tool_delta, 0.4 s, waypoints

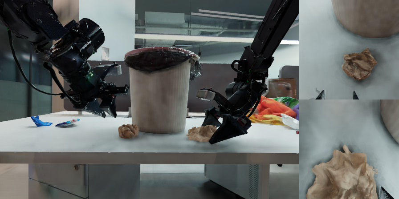R 160 101 437, -70 71 -1, -1 0 100, 87. L -107 43 412, 29 67 68, 94 -6 -34, 29. Camera 112, 0 1 100, 100 -2 0

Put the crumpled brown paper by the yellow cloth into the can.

R497502506500499501501 L501513502503502505501
